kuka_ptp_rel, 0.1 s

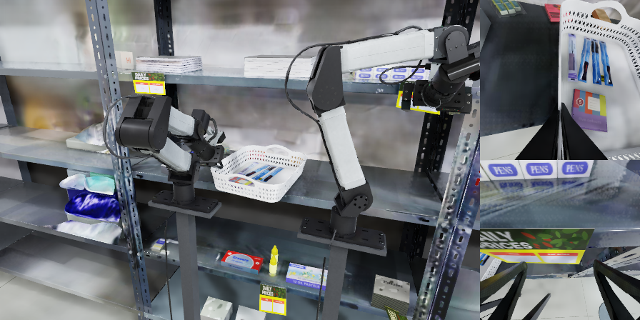R joints -72 68 78 -77 -53 -61, 195 -399 319, 83 1 -55, 1 -100 0, 98. L joints 7 36 11 -22 16 1, 217 211 62, 68 -19 -71, -7 -98 19, 3. Camera -729 -228 473, 88 33 -35, 36 -93 1

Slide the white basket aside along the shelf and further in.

L: PTP_REL {A1 -4.96, A2 -0.05, A3 -0.16, A4 0.69, A5 -3.38, A6 -3.59}
L: GRIP(0.1)
